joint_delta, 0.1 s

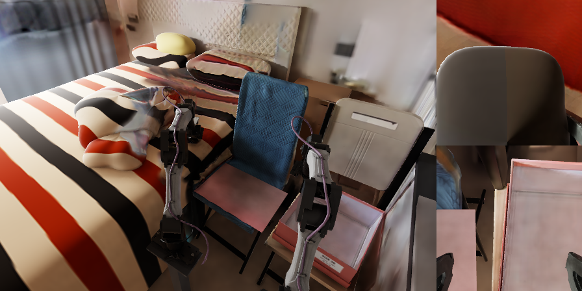R joints 13 118 111 -62 7 17, 472 -140 190, 38 -3 -92, -9 -100 0, 89. L joints 28 125 124 -66 1 4, 454 469 196, 35 17 -92, 41 -91 -1, 77. Camera -329 -175 911, 68 42 -60, 52 -85 0

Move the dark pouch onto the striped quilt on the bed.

R500500500500500500501 L508522529496512510495
